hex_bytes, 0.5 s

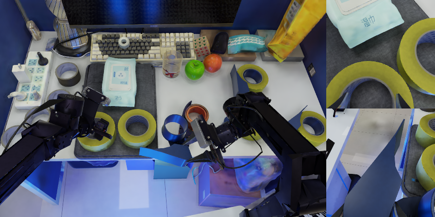R 113 701 274, -83 49 -28, -30 4 95, 42. L -160 724 383, 28 76 59, 88 4 -47, 47. Camera 858, 5 86 51, 100 -6 0

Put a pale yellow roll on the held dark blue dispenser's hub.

800800800800800800FFF9329A18B46B27B19197A5
